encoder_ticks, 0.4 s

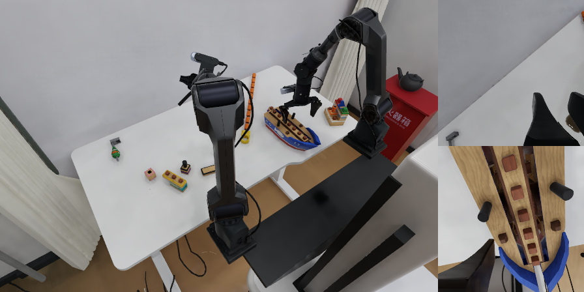R joints 7 115 -47 8 35 17, 246 -256 111, -19 6 -98, -29 -96 0, 124. L joints -23 98 -61 47 3 -25, 441 105 321, 73 -32 -61, -58 -76 -29, 32. Camera -257 508 932, 53 -37 -77, -57 -82 0
2132,3357,1517,2144,2441,2240,124,1790,3165,1350,2585,2078,1760,32

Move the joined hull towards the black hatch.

2209,3338,1548,2049,2319,2243,125,1790,3165,1350,2585,2078,1760,32
